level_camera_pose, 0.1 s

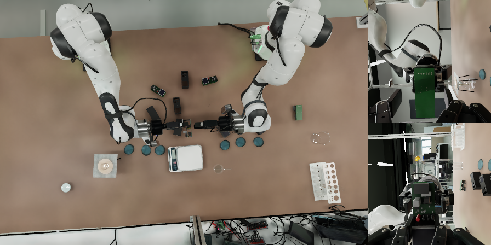R 12 1240 124, 100 0 9, 0 100 0, 35. L 59 1238 119, -100 0 -6, 0 100 -2, 68. Camera 1525, 0 99 11, 100 0 0
R503810281600500509500600500035 L515809280400500494500600498068

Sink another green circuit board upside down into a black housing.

R503810281600500509500600500000 L511810278400501493501600498068
